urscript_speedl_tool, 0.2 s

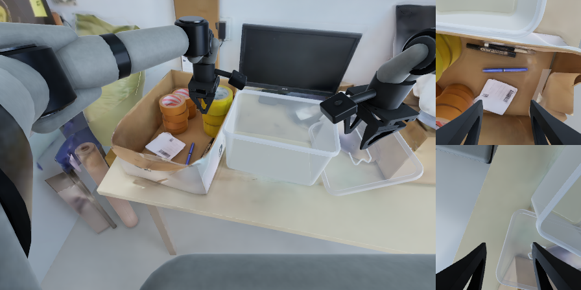R 288 306 322, 1 100 0, -26 0 97, 45. L -34 369 520, 0 100 0, -17 0 -99, 46. Base. Camera 620, 0 72 70, 100 0 0

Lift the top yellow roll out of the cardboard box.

speedl(in_tool([0.000, 0.000, 0.000, 0.00, 0.00, 0.00]), a=5) # right
rq_move(130) # right
speedl(in_tool([0.000, 0.000, 0.000, 0.00, 0.00, 0.00]), a=5) # left
rq_move(126) # left
set_base([0.049, -0.009, 0.00])
